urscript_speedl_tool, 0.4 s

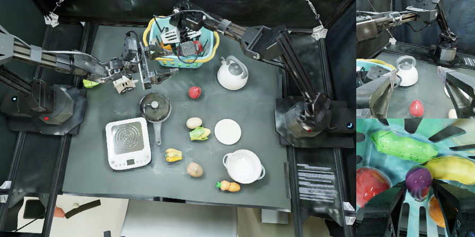R 15 863 570, 2 99 -12, -96 -2 -29, 33. L -24 660 396, 98 1 21, 21 -13 -97, 59. Camera 899, 1 95 30, 100 -1 0

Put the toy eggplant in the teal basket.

speedl(in_tool([-0.001, -0.001, 0.001, 0.00, 0.00, 0.00]), a=5) # right
rq_move(65) # right
speedl(in_tool([0.000, 0.000, 0.000, 0.00, 0.00, 0.00]), a=5) # left
rq_move(0) # left
